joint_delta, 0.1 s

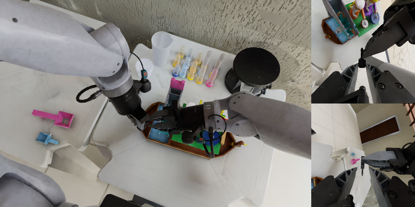R joints 9 -54 -42 -105 -9 -40 -16, 273 89 316, -30 90 -30, 21 37 90, 28. L joints -62 -64 80 -124 -141 42 -20, 246 117 319, -24 -35 -90, -44 -79 42, 17. Camera 100 12 897, 37 13 -92, 34 -94 0

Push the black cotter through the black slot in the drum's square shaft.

R495491502499503508500499 L500500500500500500500483
